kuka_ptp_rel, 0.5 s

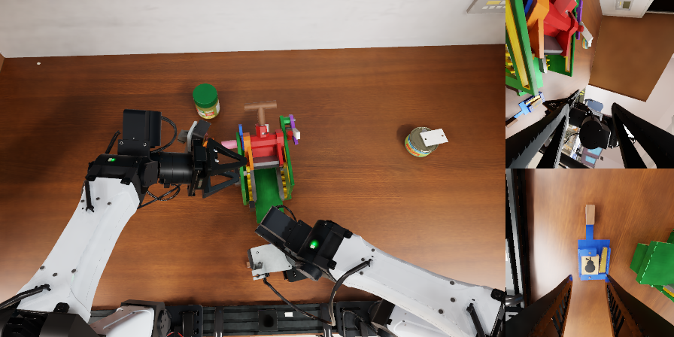R joints 55 81 45 -47 -2 -47, 136 -45 57, 5 13 -99, 98 20 7, 44. L joints -7 83 58 -37 69 -40, 280 60 229, 7 -95 -31, 20 -29 93, 56. Camera 67 31 785, 36 0 -93, -2 -100 -1

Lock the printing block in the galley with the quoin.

R: PTP_REL {A1 -0.21, A2 0.25, A3 0.00, A4 -0.21, A5 -0.30, A6 -0.17}
R: GRIP(45.8)
L: PTP_REL {A1 4.19, A2 10.45, A3 10.97, A4 -17.76, A5 -10.51, A6 32.39}
L: GRIP(56.2)
